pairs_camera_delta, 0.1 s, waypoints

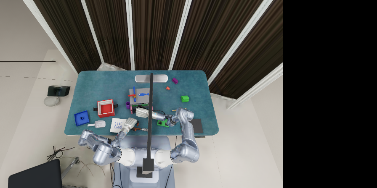R -7 126 1351, -5 -10 99, -100 8 -5, 42, tips -23 94 112, -39 128 134, -34 78 77, -48 82 64, -65 81 58. L -42 300 1360, 47 57 68, 37 -82 43, 34, tips -5 97 118, 12 122 147, 13 81 72, 32 79 72, 49 80 66. Camera 1347, 0 -48 -88

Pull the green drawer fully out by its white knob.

R: position x=+0 y=+0 z=+0 rotation rx=-0.1 ry=-0.1 rz=+0.3 grip=-1 thumb thumb_x=+0 thumb_y=+0 thumb_z=+0 index index_x=+0 index_y=+0 index_z=+0 | L: position x=-1 y=+1 z=+0 rotation rx=-0.2 ry=-0.7 rz=+0.0 grip=-2
